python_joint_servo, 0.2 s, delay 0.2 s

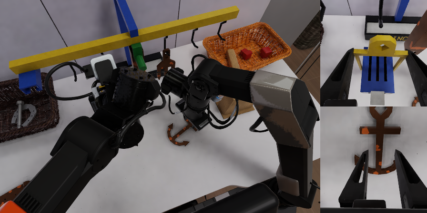R joints 35 121 -101 67 -1 107, 292 -127 49, 0 0 -100, -95 -31 0, 32. L joints -51 109 -106 35 44 -30, 380 66 242, 86 1 -52, 2 -100 1, 65. Camera 89 50 655, 43 -16 -89, -34 -94 0
right.servo_j([0.615, 2.109, -1.757, 1.166, -0.014, 1.870])
right.gripper.move(0.032)
left.servo_j([-0.893, 1.903, -1.846, 0.611, 0.770, -0.525])
left.gripper.move(0.065)

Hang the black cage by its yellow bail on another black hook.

right.servo_j([0.612, 2.112, -1.757, 1.166, -0.012, 1.869])
right.gripper.move(0.031)
left.servo_j([-0.868, 1.913, -1.843, 0.566, 0.750, -0.502])
left.gripper.move(0.024)
